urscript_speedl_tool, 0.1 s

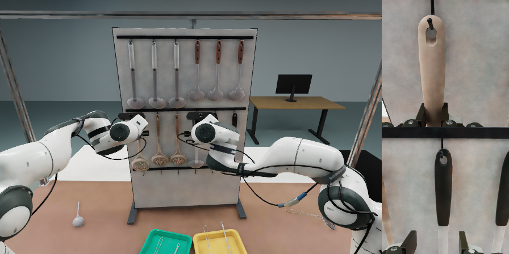R 36 448 989, -4 41 91, 100 -1 5, 51. L -278 472 1035, -4 43 90, 100 0 5, 20. Camera 1057, 0 38 92, 100 0 0

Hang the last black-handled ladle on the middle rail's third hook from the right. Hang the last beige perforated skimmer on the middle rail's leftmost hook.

speedl(in_tool([0.000, 0.000, 0.000, 0.00, 0.00, 0.00]), a=5) # right
rq_move(107) # right
speedl(in_tool([-0.021, 0.001, 0.009, 0.00, 0.00, 0.00]), a=5) # left
rq_move(115) # left
